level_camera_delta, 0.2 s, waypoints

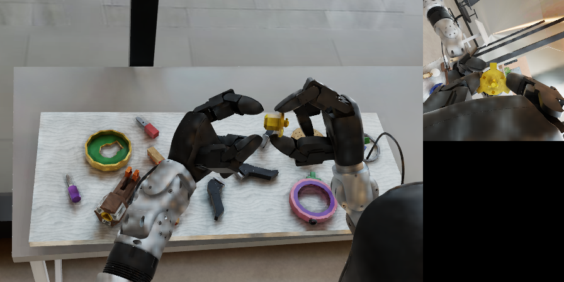R 156 516 449, -99 0 -15, -5 -92 38, 34, tips -21 78 124, -20 120 116, -53 60 56. L 131 530 454, 81 -57 -11, 5 -12 99, 36, tips 3 61 128, 3 105 132, 42 40 58. Camera 780, 11 78 62, 99 -14 0

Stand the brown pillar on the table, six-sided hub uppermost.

R500500500500500500466i500500500 L509496501499501501497t500500500i500500500
